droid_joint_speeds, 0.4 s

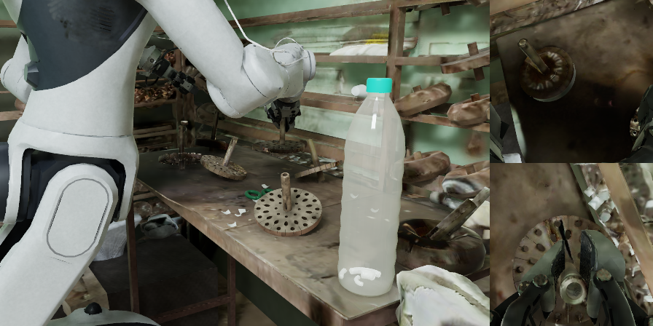R joints -41 -82 42 -72 -60 -28 49, 513 94 122, 32 66 -68, 93 -35 10, 12. L joints 109 -80 -122 -133 51 -30 -61, 356 347 208, 78 -22 -58, -27 -96 0, 120. Camera -205 -962 313, 48 85 -23, 87 -49 0

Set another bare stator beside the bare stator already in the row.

[0.02, 0.05, -0.02, 0.18, -0.04, -0.18, -0.22, 1.00, 0.00, 0.00, 0.00, 0.00, 0.00, 0.00, 0.00, 0.00]
